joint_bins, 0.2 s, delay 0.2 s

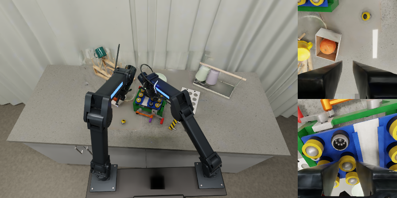R joints 32 152 133 -64 13 66, 467 -2 131, 19 -13 -97, 56 83 0, 29. L joints -17 114 93 -61 -20 -87, 409 194 244, 21 29 -93, -94 34 -10, 17. Camera -164 44 1059, 56 -2 -83, -3 -100 0

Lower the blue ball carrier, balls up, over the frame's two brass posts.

128 128 128 128 128 127 0 128 128 128 128 128 128 51
